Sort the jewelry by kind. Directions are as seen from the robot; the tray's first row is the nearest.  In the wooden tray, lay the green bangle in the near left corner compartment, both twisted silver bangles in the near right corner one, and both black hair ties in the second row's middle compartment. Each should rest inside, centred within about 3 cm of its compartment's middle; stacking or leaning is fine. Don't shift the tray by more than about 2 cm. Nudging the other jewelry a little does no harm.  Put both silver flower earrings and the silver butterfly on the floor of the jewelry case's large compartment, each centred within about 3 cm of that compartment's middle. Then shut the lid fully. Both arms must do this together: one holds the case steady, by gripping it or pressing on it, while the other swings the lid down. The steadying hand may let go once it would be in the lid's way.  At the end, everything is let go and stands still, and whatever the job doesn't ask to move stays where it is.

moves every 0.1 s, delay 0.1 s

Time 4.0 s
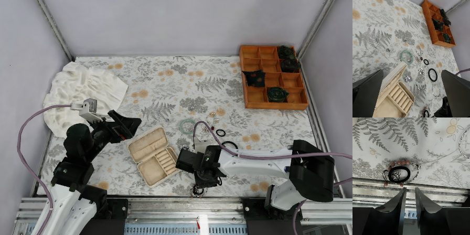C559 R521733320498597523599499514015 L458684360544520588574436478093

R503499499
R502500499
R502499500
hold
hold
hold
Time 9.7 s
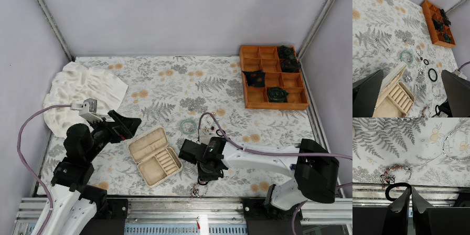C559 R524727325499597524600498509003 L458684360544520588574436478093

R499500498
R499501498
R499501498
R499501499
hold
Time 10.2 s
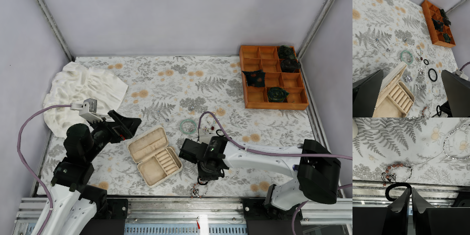C559 R524727325499597524600498509003 L458684360544520588574436478093

hold
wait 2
R508500511
R517498521501502500497
R526496531502502500497
R532495534503501500497
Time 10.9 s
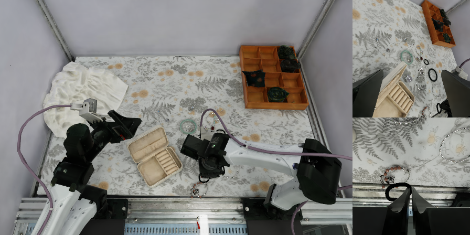C559 R526727328500597523600499506003 L458684360544520588574436478093

R535496533503499499497
R527501521502497498497
R526503520502497498497
R526503522502497498497
R531501529503498499497
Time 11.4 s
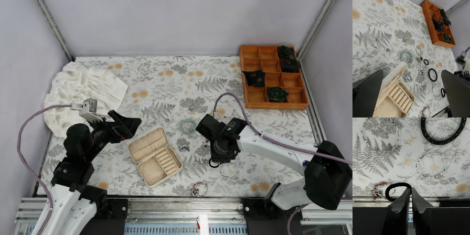C559 R536724340501597526600499502003 L458684360544520588574436478093

R525501525503499499497
R524501525503497500497
R523501526503497500497
R527499532504498501497
R522499527504498501497
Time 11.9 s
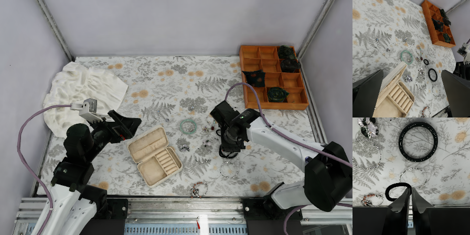C559 R548723351503596527600498498003 L458684360544520588574436478093

R519498529505497501497
R518496532505496501497
R522495539506498501497
R518495535505499501497
R517497535505498501497
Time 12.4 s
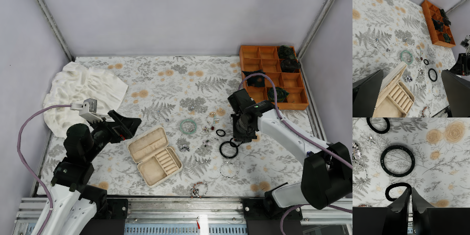C559 R557721360503596529600498496003 L458684360544520588574436478093

R518497536505497501497
R523496541505498501497
R518497536505499500497
R518497536506498500497
R519497537506497500497
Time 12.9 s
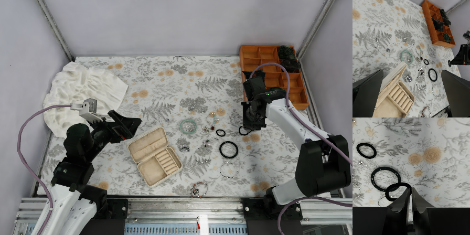C559 R565720371504595532600498494003 L458684360544520588574436478093

R524495542506498501497
R521496537506499501497
R520496537506499500497
R520497537505498500497
R524496543506499500497
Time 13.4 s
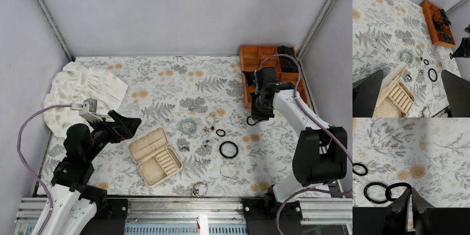C559 R574719381504594534600498493003 L458684360544520588574436478093

R521497536505500501497
R522498534505500500497
R522497536505499500497
R526496543506499500497
R521498534505499500497
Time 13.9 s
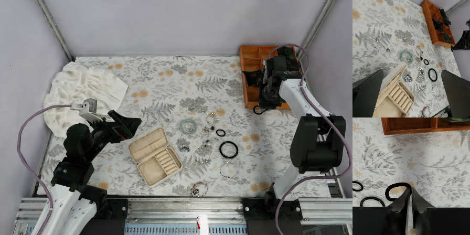C559 R583717395505592538600499491003 L458684360544520588574436478093

R522499533505500500497
R521498535505499500497
R525497543506500500497
R521499534505500501497
R523502532504501500497
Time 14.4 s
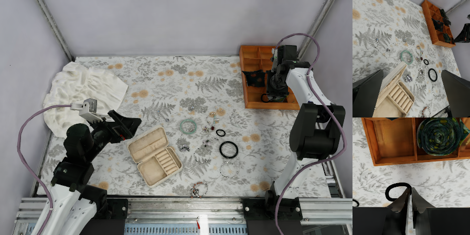C559 R593715407506590542599499488003 L458684360544520588574436478093

R522502533504501501497
R525501542505501500497
R519503532504500500497
R519506530502500500497
R518507531502500501497
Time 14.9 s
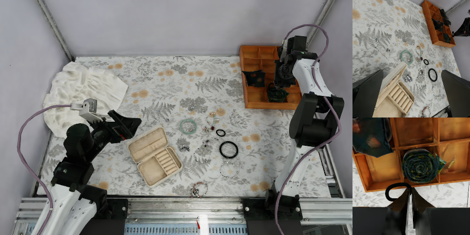C559 R600715418508589546599499485003 L458684360544520588574436478093

R522506541
R517508531
R514516529501500501497
R508521529
R506522536502500501497
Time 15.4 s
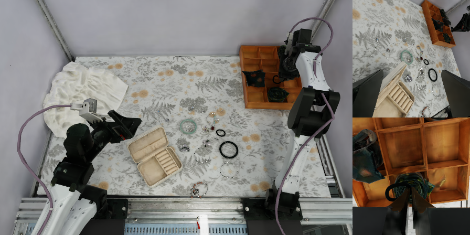C559 R607717430508587548599500483003 L458684360544520588574436478093

R504525534
R502526526501501501497
R500524516
R499521511
R498525508
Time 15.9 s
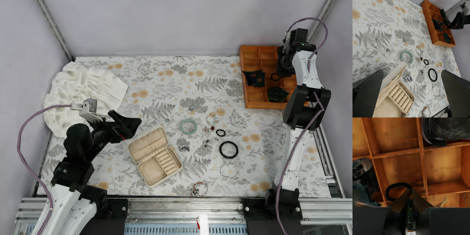C559 R609725439508587548599500483003 L458684360544520588574436478093

R498532508
R498531506
R498529507
R499524510504500500497
R499524510504500500497
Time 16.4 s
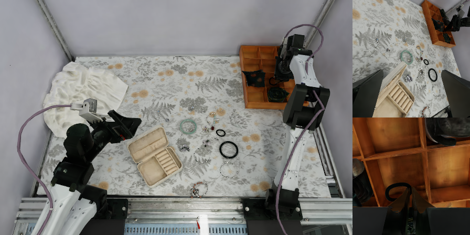C559 R609732439508588547599500483003 L458684360544520588574436478093

R498524508503500500497
R498522508503501500497
R498521507
R498522506
R498523505
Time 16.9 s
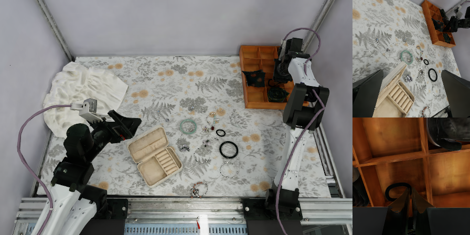C559 R609736440509587549599500483003 L458684360544520588574436478093

R498524504
R497522504
R497520504
R498517504
R497515504501500501514
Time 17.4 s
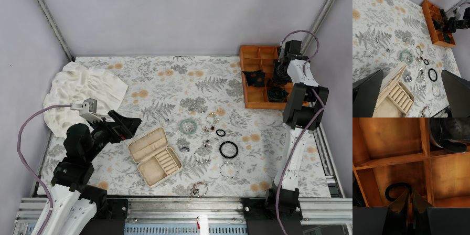C559 R609738440509587549599500483003 L458684360544520588574436478093

R497515503501500501509
R497516503501500501507
R497515502
R497510502
R498503503
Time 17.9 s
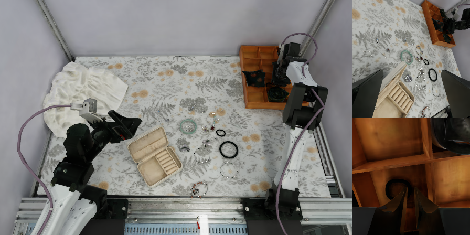C559 R609741441509586550598500483012 L458684360544520588574436478093

R497503500
R497503499
R497503498
R498503498
R498503498
